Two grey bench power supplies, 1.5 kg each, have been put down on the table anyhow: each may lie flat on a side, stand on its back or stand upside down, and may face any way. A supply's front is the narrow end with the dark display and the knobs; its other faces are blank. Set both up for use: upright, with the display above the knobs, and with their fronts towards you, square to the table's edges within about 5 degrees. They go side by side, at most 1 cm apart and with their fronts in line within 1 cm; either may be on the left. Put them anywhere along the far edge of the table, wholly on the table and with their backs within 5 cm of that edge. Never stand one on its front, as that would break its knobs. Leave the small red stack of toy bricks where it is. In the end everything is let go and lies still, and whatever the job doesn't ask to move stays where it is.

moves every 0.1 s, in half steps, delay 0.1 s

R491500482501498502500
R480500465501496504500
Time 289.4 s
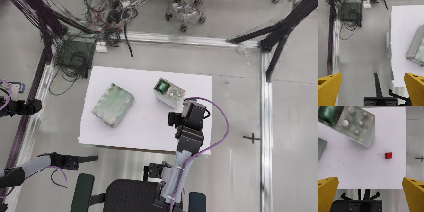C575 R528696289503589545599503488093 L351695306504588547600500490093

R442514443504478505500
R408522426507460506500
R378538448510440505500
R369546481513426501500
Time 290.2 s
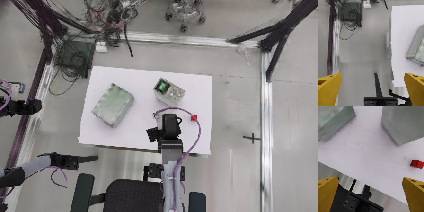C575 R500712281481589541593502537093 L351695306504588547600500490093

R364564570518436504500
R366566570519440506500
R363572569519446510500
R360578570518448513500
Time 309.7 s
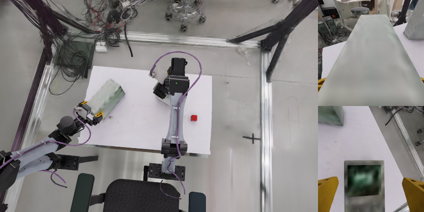C575 R504706335468587537555485582093 L413738311555533577582500442082

R485526495488494507500 L563454536507456480490
R485526495488494509500 L500500500500500500490
R485526495488494509500 L500500500500500500490
R485526495488492507500 L484508480498516501490
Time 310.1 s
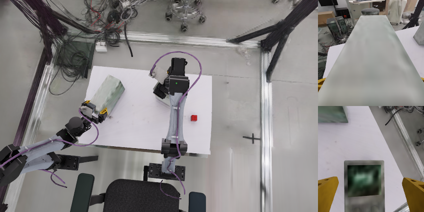C575 R504706335468587537555485582093 L415738314545532583588501452082

R485528495488492507500 L504506483497512503490
R485526495488494507500 L516506485497514503490
R485526495488494509500 L516506485497514503490
R485526495488494509500 L517498489498514501490
R485526495488492507500 L521492494502514499490
R485526495488492507500 L528486500503512497490
R485526495488494509500 L534482506504512494490
R485526495486494509500 L544482513504508494490
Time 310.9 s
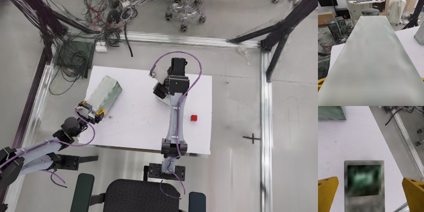C575 R504706335468587537555485582093 L413738313545531583588500452081

R485526495488494507500 L552480519504504494490
R485526495488492507500 L562482522502496493490
R485526495488492507500 L565484520500490494490
R485526495488494509500 L572486522500484494490
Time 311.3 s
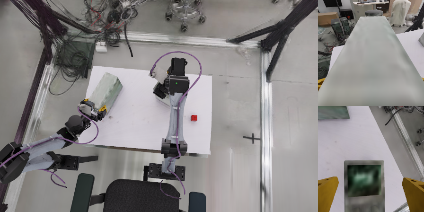C575 R504706335468587537555485582093 L415738318540530586591500458081

R485526495488494509500 L574488521500480494490
R485528495486494508500 L500500500500500500490
R485528495488492507500 L500500500500500500490
R485526495488492507500 L488502481498514501490
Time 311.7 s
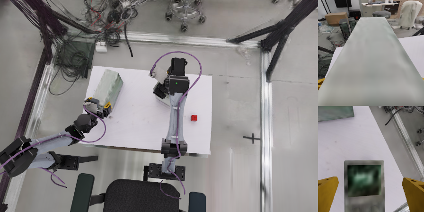C575 R504706335468587537555485582093 L418738320532529590594500467081

R485526495488494509500 L503502486499510503490
R485526495488494509500 L512502491499512503490
R485526495488494507500 L512502491499512503490
R485528495488492507500 L518462497509510490490
R485526495488492507500 L524420506522510479490
R485526495488494509500 L527380515529508470490
R485526495488494509500 L532338522536506461490
R485528495488494507500 L544334532530500461490
R485526495488492507500 L554332542526496462490
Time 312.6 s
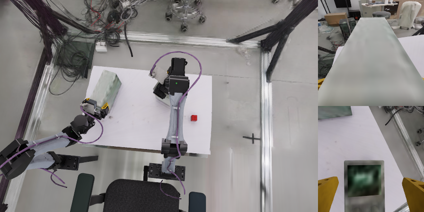C575 R504706335468587537555485582093 L416738320532529590594500467081

R485526495488492507500 L571336552524486461490
R485526495488494509500 L584344554524478461490
R485526495488494509500 L594352561526472460490
R485526495488494509500 L597358560528472460490
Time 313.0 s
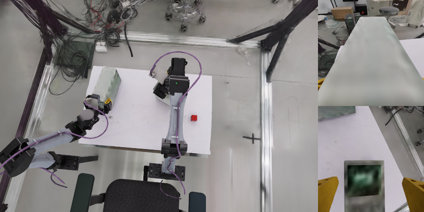C575 R504706335468587537555485582093 L421736326521535591598500478081

R485528495488492507500 L589364554532476460490
R485526495488492507500 L579368551535480461490
R487526494488494507500 L564370544539488462490
R488526496488494507500 L553370540542494463490
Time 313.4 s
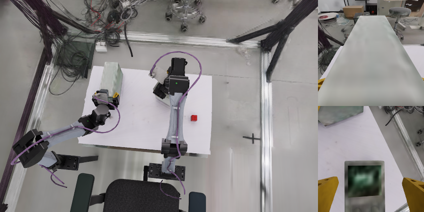C575 R503706335467587537555485582093 L429737332507535593600499492081

R490526495488494507500 L547380529542500465490
R490526495488494507500 L547388523541504467490
R490526495488494507500 L546418515532508477490
R490526495487496505500 L545450506520512486490
